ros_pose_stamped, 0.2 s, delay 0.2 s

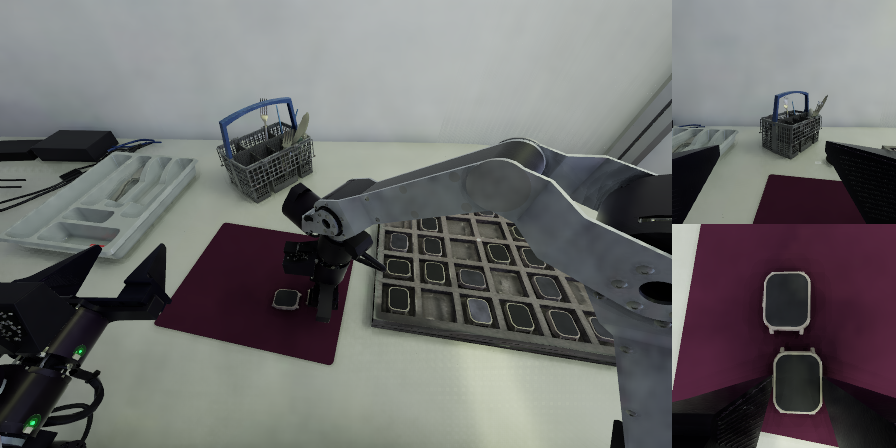R 276 42 21, 1 20 -98, 100 -6 -1, 39. L 241 296 202, 100 1 -4, 1 -100 2, 88. Camera 32 8 481, 69 1 -73, 1 -100 -1
right_pose: {position: {x: 0.2761, y: 0.0423, z: 0.0212}, orientation: {x: -0.723, y: -0.683, z: -0.072, w: 0.072}}
right_gripper: {position: 0.0386}
left_pose: {position: {x: 0.2412, y: 0.2958, z: 0.2021}, orientation: {x: 0.720, y: 0.008, z: 0.694, w: 0.004}}
left_gripper: {position: 0.0878}

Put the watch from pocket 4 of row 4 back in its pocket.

right_pose: {position: {x: 0.2776, y: 0.0332, z: 0.0581}, orientation: {x: -0.737, y: -0.669, z: -0.070, w: 0.070}}
right_gripper: {position: 0.0273}
